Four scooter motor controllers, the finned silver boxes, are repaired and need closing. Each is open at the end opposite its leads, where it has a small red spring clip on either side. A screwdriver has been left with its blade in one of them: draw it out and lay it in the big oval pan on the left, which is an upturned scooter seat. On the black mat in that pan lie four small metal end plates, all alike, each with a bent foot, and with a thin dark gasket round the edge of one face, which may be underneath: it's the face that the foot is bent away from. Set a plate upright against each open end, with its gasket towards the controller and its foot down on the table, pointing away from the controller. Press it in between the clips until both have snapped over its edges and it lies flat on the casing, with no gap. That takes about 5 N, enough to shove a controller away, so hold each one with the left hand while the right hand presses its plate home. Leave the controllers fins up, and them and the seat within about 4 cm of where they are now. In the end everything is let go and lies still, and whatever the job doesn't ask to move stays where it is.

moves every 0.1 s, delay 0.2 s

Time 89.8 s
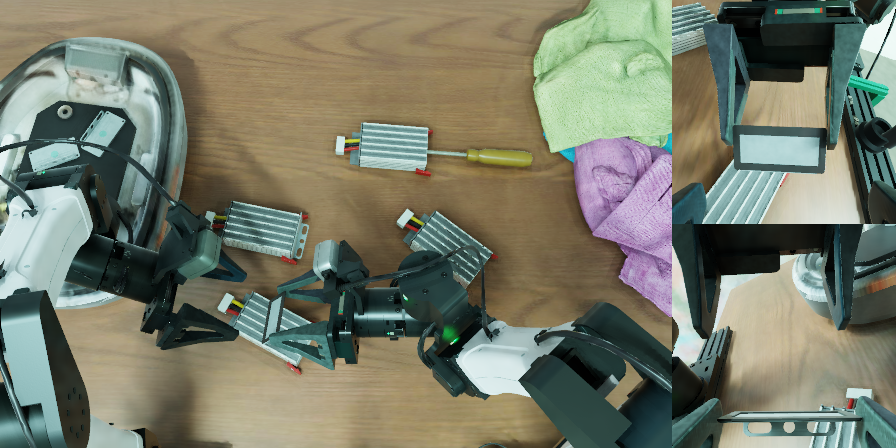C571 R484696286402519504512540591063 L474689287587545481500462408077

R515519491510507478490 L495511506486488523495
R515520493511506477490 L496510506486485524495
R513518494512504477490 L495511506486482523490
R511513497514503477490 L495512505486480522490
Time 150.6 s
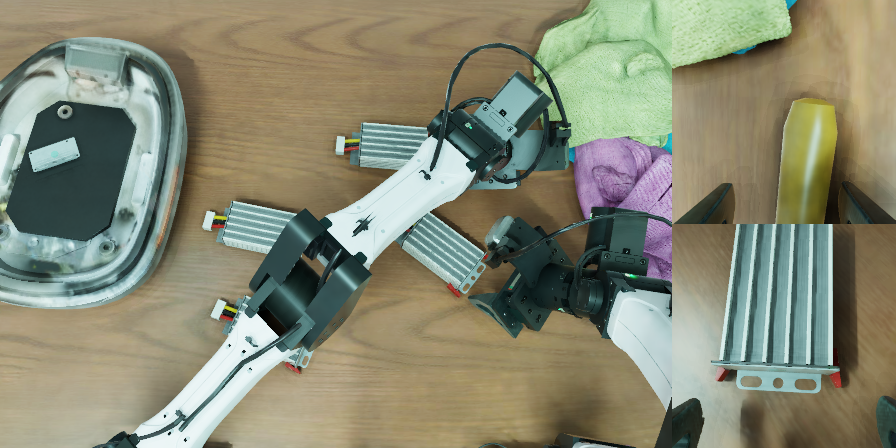C571 R554719305447577535559504581083 L563722352540583539504541409050

L501511499
L501509499
L501509498
L500509498
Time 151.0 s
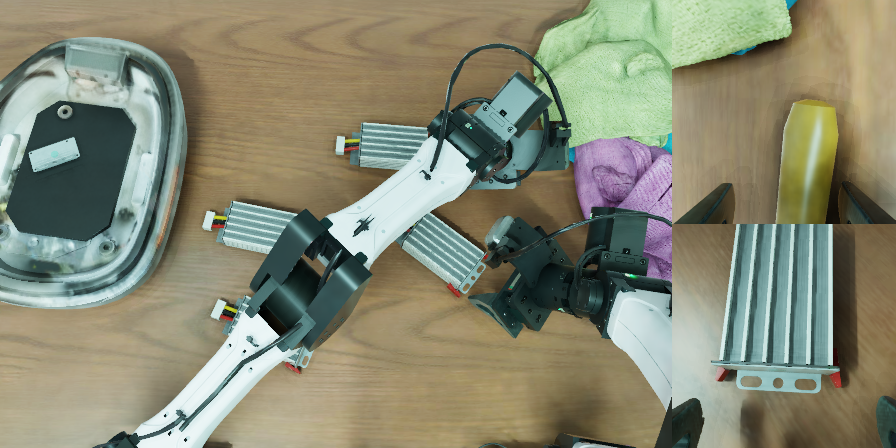C571 R554719305447577535559504581083 L563722352540583539504541409050

L499508497
L499508497
L499508497
L499508497
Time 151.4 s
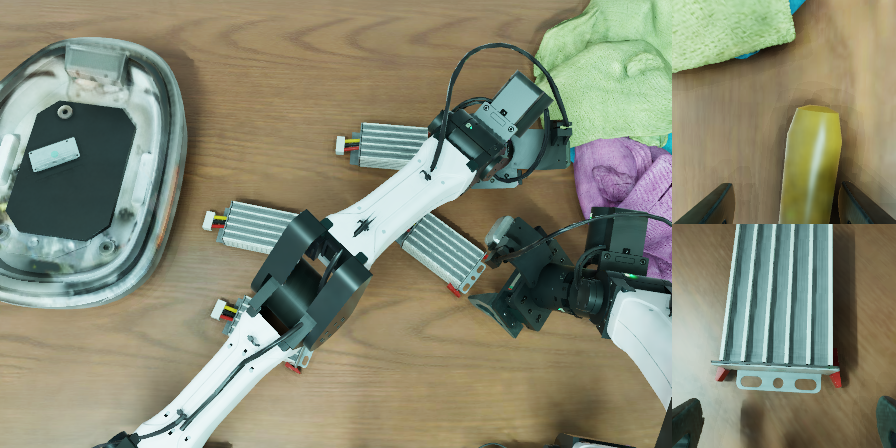C571 R554719305447577535559504581083 L564722352541583539505541409050

L498508497
L498508497
L498508497
L498507497
L498507497
L498507498
L499507497
L498507498
L498507498
L499507498
L498507497498500501494
L499507498499500501494
L498506498499500501488
L498505499500499501488
L497505501500499501488
L496504502501499502488
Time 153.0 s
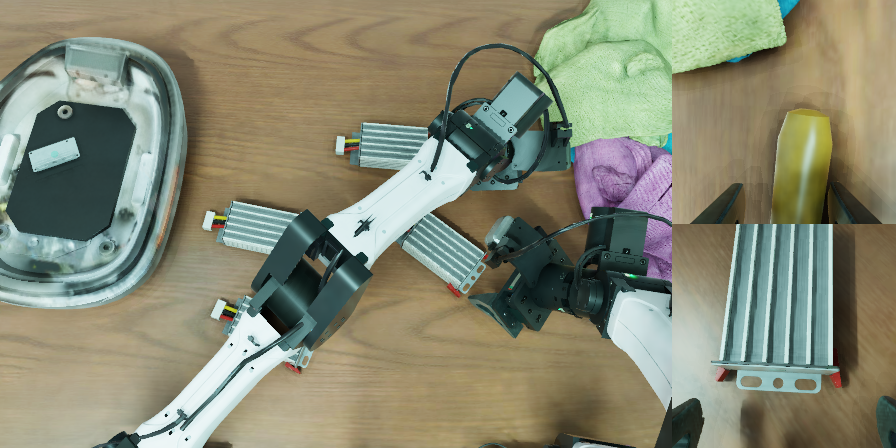C571 R554719305447577535559504581083 L564723351542583537504539408040

L496503503501499502488
L495502504502498502488
L496501504502498502488
L496502504501499502494
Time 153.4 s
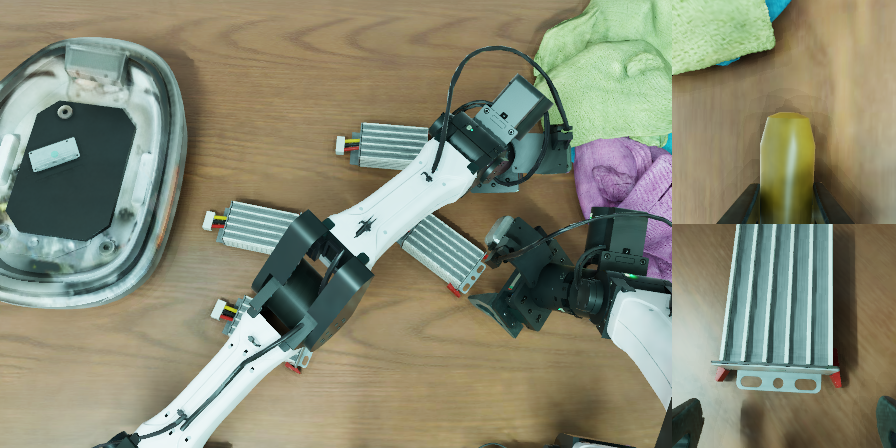C571 R554719305447577535559504581083 L565724350542583536504538408024

L496502504501499502494
L496501504501499501494
L496501504501499501504
L500501503502499500500
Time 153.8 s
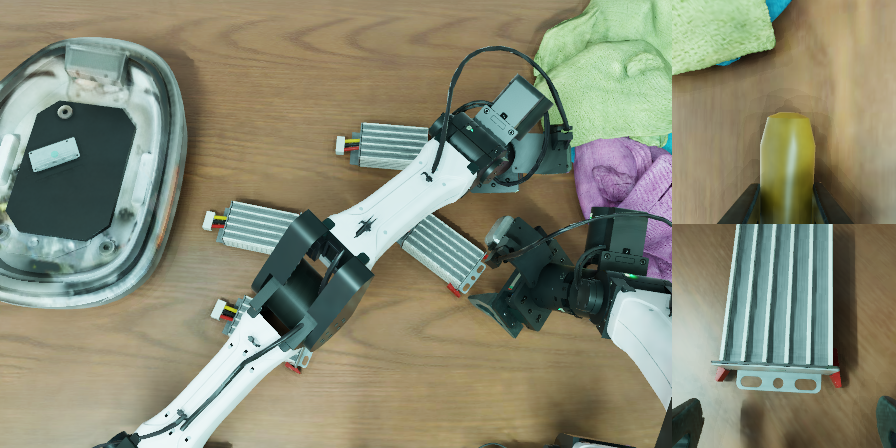C571 R554719305447577535559504581083 L565724350542583536504538408023

L504501503503499499500
L515501503506499496500
L525501501507499493500
L533501497508499490500
L538501493507500489500
L535501490505501490500
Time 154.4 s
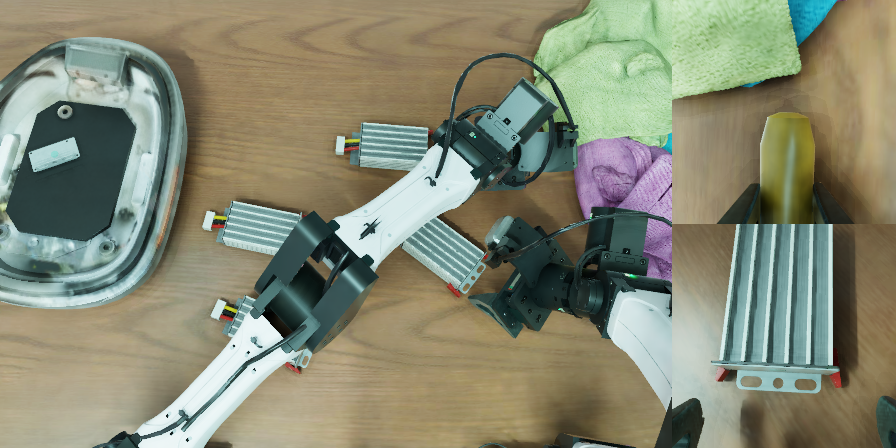C571 R554719305447577535559504581083 L569723354546577544508546412024

L533499489503502490500
L526487488501503491500
L519473488501503492500
L516450488502503490500
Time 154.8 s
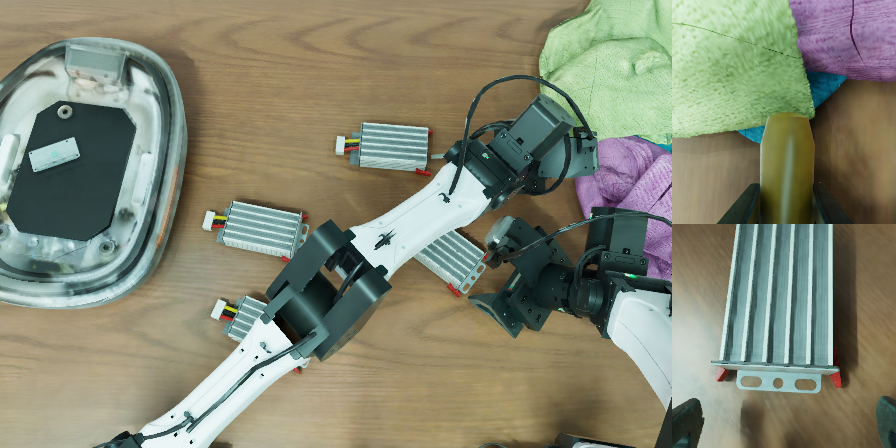C571 R554719305447577535559504581083 L577723355551568552514554417024

L516428488504504488500
L516429488503504488500
L517430491504504488500
L516430495505504488500
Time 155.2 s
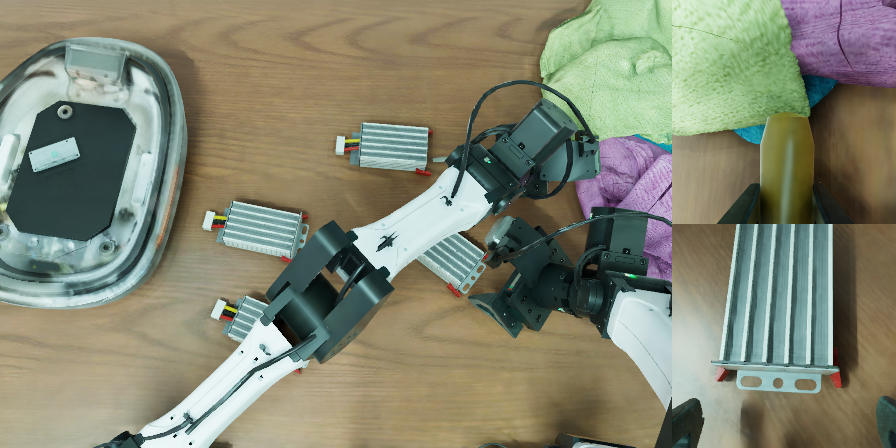C571 R554719305447577535559504581083 L577723353551568552514554417024

L516430496505503488500
L516430496506503488500
L516430496506503488500
L509408498507502487500
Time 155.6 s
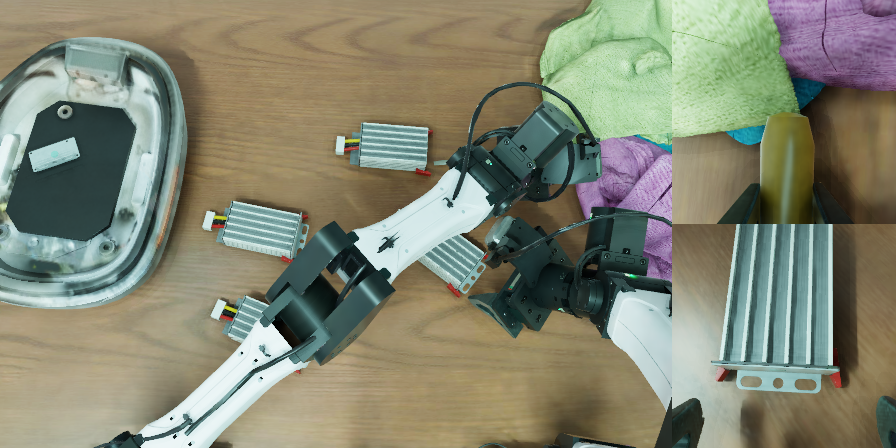C571 R554719305447577535559504581083 L578723352551569551514553416023

L505413502508501488500
L496406505508499489500
L481426504505496494500
L467445504502493498500
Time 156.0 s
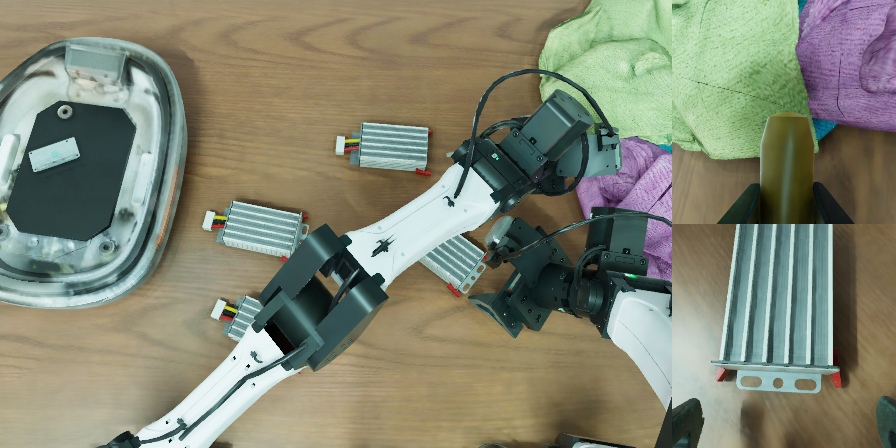C571 R554719305447577535559504581083 L581711350557564551515553417023

L459454505501491499500
L467462508502492499500
L461468512501490500500
L453473514500488501500
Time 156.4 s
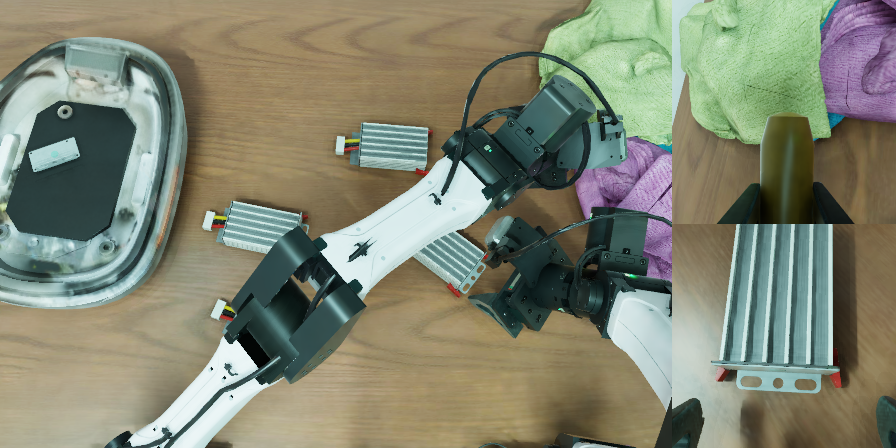C571 R554719305447577535559504581083 L575696346557563552517553417023

L445476512499487503500
L456473514501489501500
L456471513502489501500
L454473511501489501500
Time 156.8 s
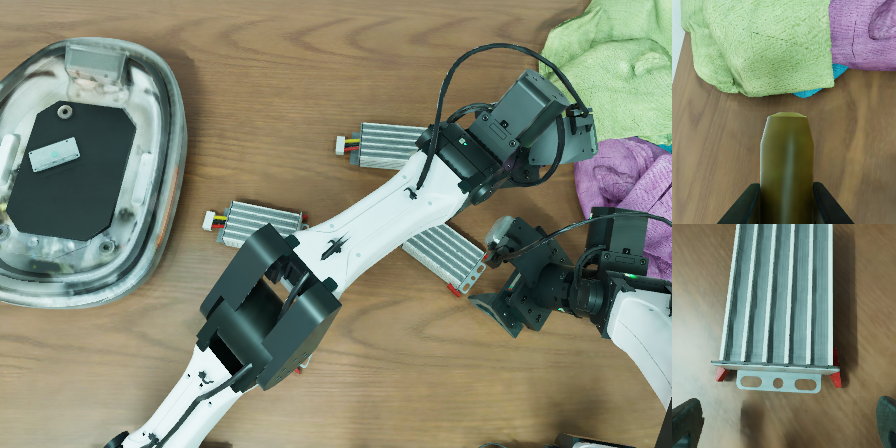C571 R554719305447577535559504581083 L563695346550569553521549416023

L447476510499488502500
L457475512501489501500
L456475512501489501500
L453477510500488502500
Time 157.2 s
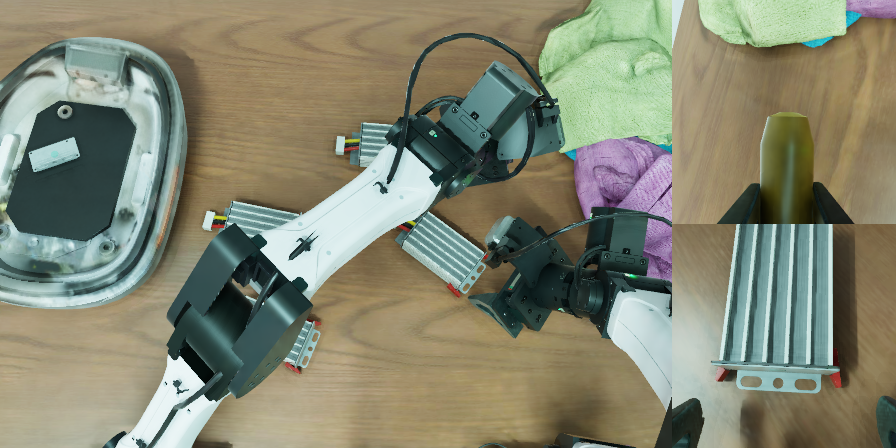C571 R554719305447577535559504581083 L551694346543574553525546415023

L447479508499488503500
L457477511501489501500
L456477511501489501500
L454479509500489501500
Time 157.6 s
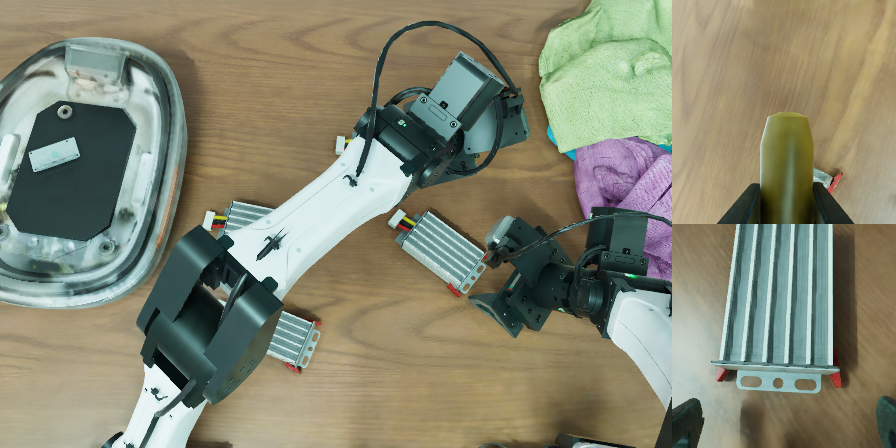C571 R554719305447577535559504581083 L539693346535578552530543415023

L447481507498488502500
L457480509500490501500
L457480509500490501500
L455482506499490501500
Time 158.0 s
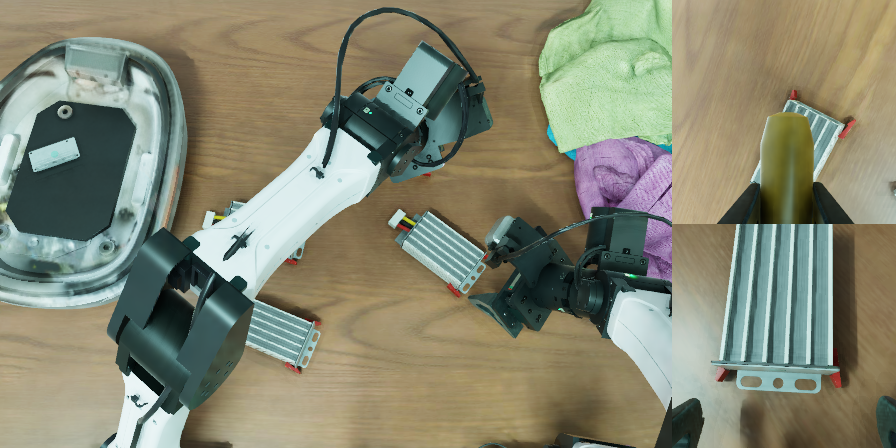C571 R554719305447577535559504581083 L527692346527583549536539415023

L448483505498489502500
L458482507500491501500
L459482506500491501500
L457483504499491501500
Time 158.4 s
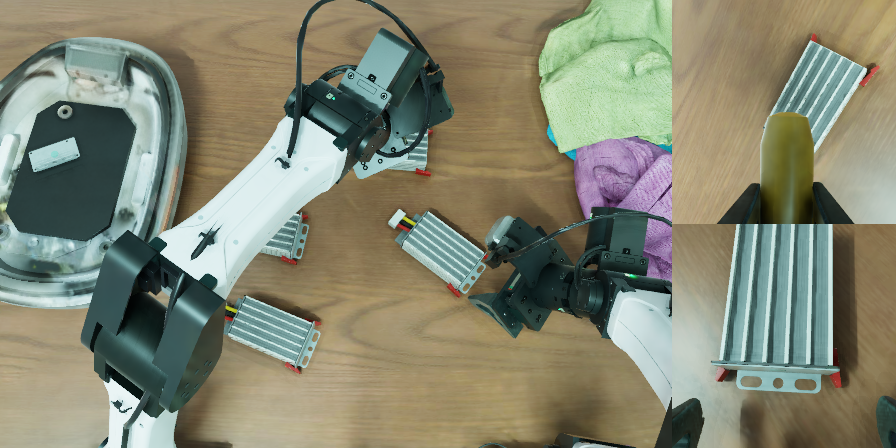C571 R554719305447577535559504581083 L514692346519586546542535416023

L450484503497489501500
L459484505499491500500
L460484505499492500500
L458485502498492500500
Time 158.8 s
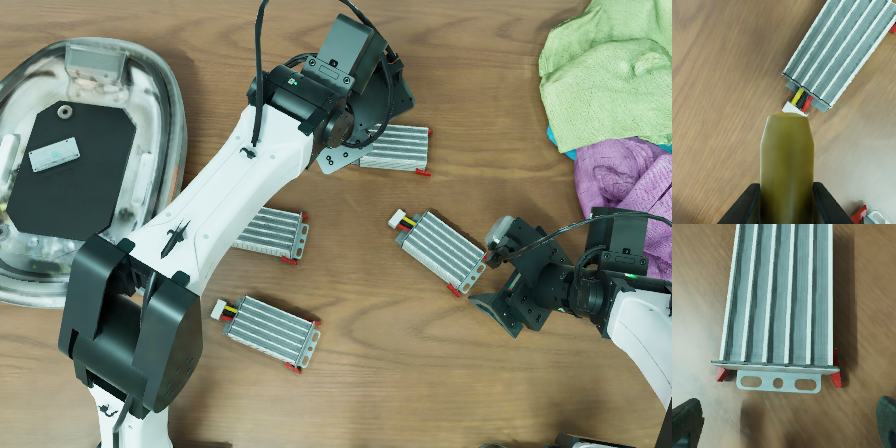C571 R554719305447577535559504581083 L502691346513590542548532418023

L451485502497491500500
L460484504500492500500
L461484503499493500500
L459486501498493500500
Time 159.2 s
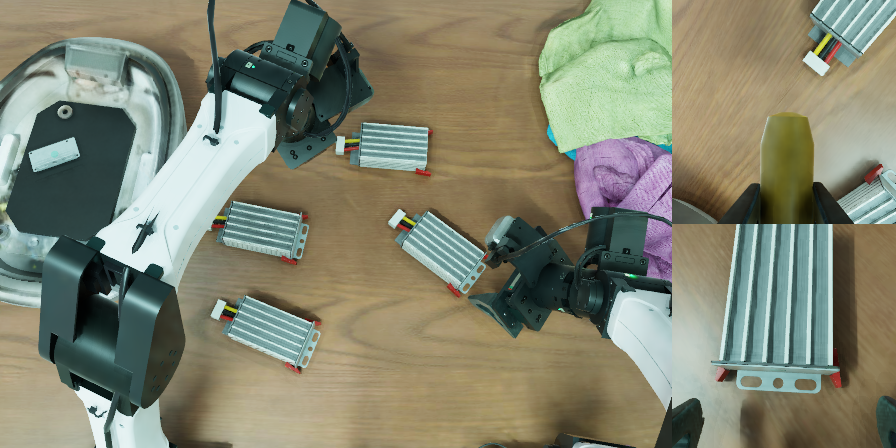C571 R554719305447577535559504581083 L489691346508593537555527421023

L452485502497492500500
L461482506500494500500
L463480506501494500500
L462479507501494499500
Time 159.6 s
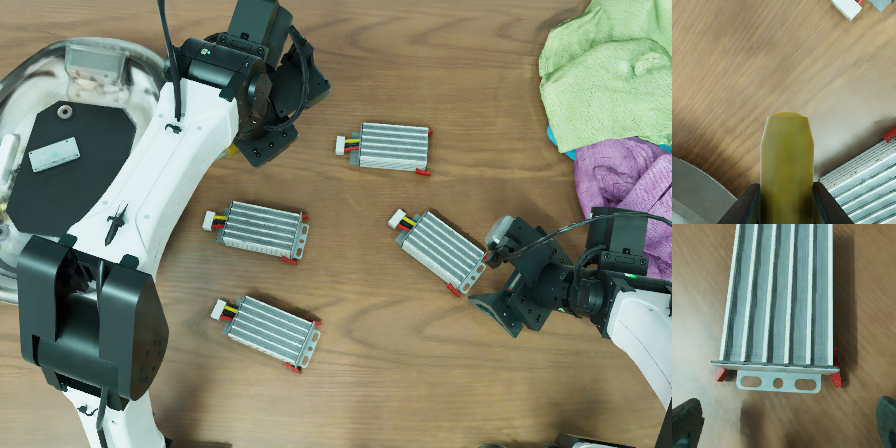C571 R554719305447577535559504581083 L477692344503596529562521425023

L455480507500493499500
L462481509501495500500
L463483509501495500500
L462486508499495500500
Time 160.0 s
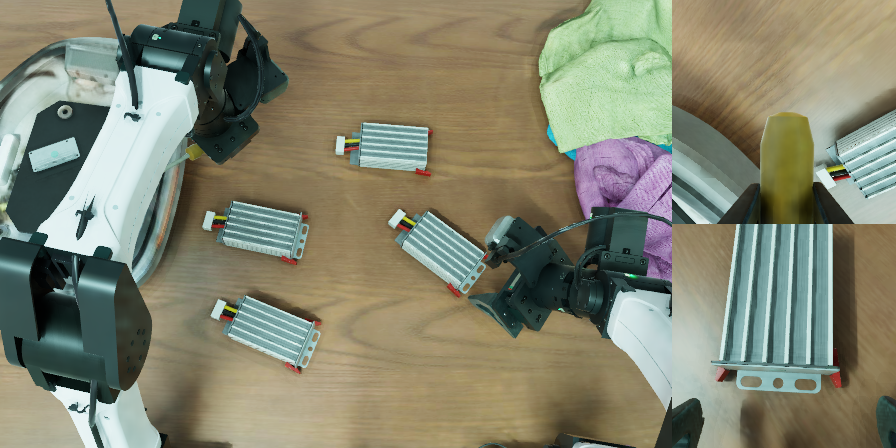C571 R554719305447577535559504581083 L465690343500597523569516429023

L454491507497493500500
L462494508498495500500
L462497507497495500500
L460496506496495500500
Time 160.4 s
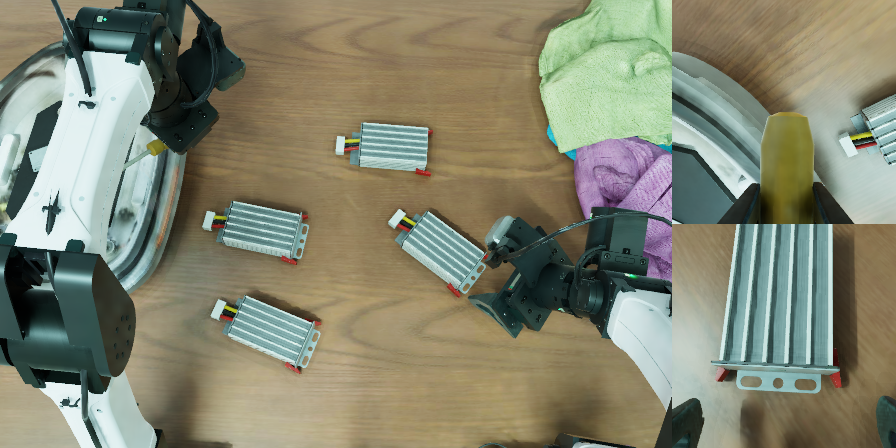C571 R554719305447577535559504581083 L454687343499598519574513434023

L453495506495494500500
L461495507498495500500
L462499507498495500500
L460502505496495499500
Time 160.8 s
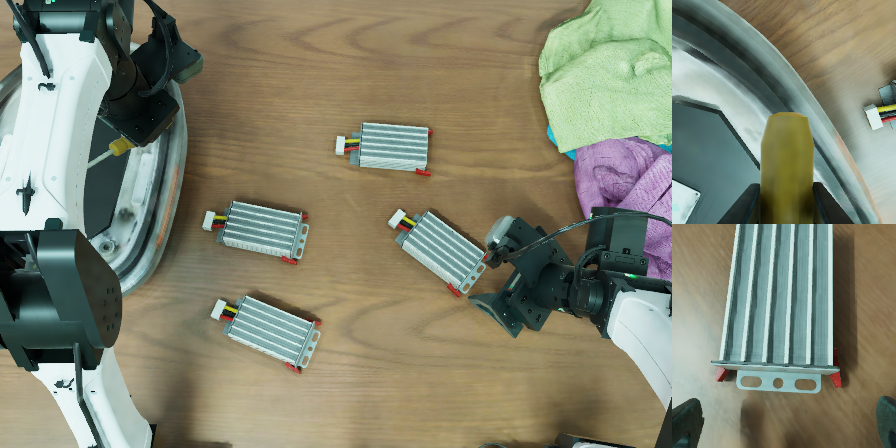C571 R554719305447577535559504581083 L442687343498599511579508440023

L455505505495494499500
L460516505496495499500
L471523505497498500500
L481523503498500500500
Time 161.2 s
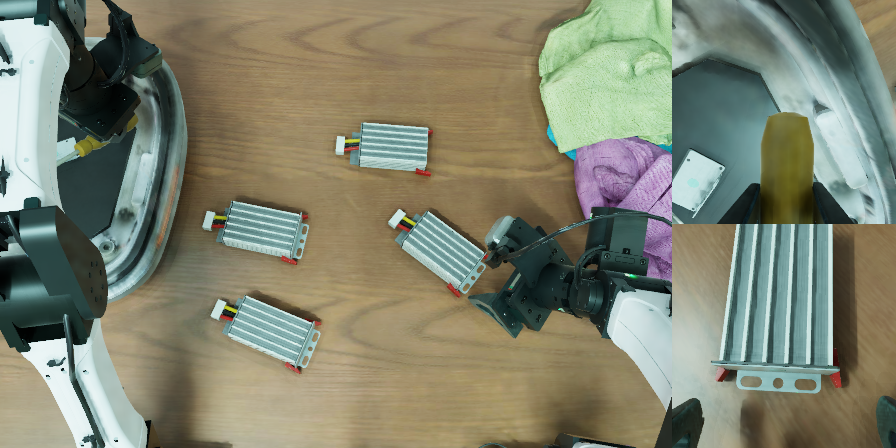C571 R554719305447577535559504581083 L431689343499600504584503446023

L488524503498500500500
L490524500
L491522500498500499500
L491518499
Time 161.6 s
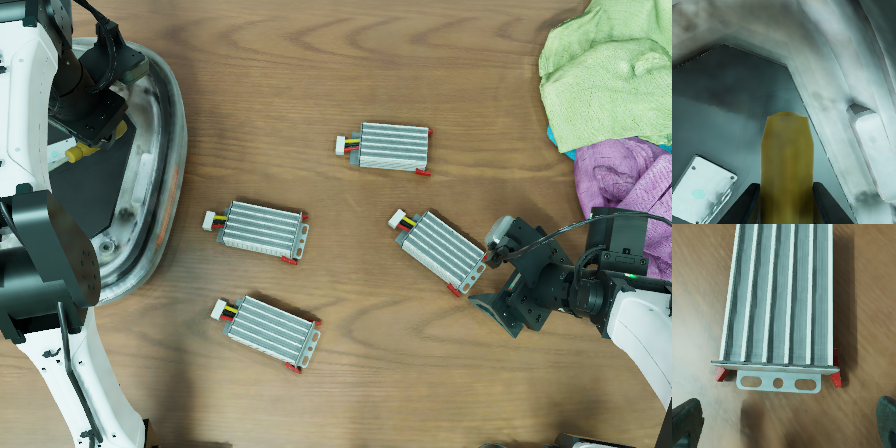C571 R554719305447577535559504581083 L427695344500600502585501447023

L491515500
L491514500
L491513500
L491514500
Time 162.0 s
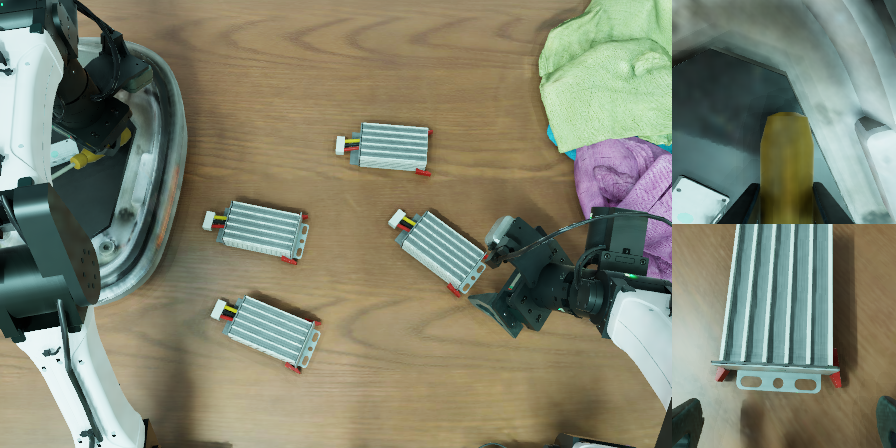C571 R554719305447577535559504581083 L427700344500600500585500447023

L491517500
L491517500
L491517499
L491518500
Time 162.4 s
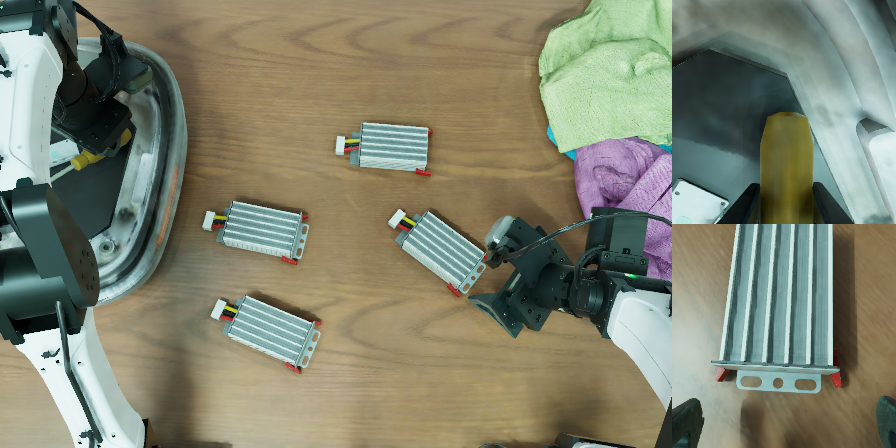C571 R554719305447577535559504581083 L427700344501600501585500447023

L491518500
L491517500
L491517500
L491518500497500501500
L491518500
L491517500
L491518500
L492517500
L492517499
L491517499
L492517499497500501500
L492517499497500501500
L492517499497500501500
L495509500
L498501500
